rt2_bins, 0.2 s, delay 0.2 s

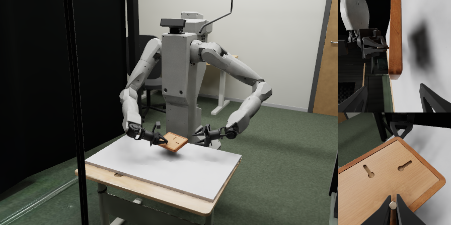R 508 138 96, -56 73 -39, 82 54 -17, 7. L 423 292 110, 40 -88 -24, -27 14 -95, 64. Camera 1937 908 871, -83 -44 -34, -46 89 0

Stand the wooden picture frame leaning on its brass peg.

0 128 128 128 128 128 128 255 133 109 120 129 127 126 70
